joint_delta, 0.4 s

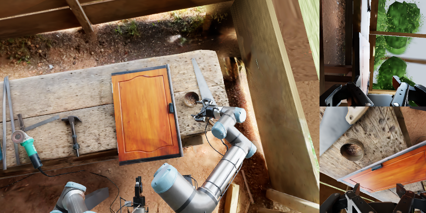R joints 35 -90 110 -94 -51 -116, 479 -519 231, 39 55 -74, -82 57 0, 87. L joints -34 -56 117 -60 -26 -93, 138 -104 83, 99 -13 0, 0 5 100, 79. Camera 227 -255 1457, 24 -4 -97, -18 -98 0

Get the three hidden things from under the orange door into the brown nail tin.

L531531506463531499475
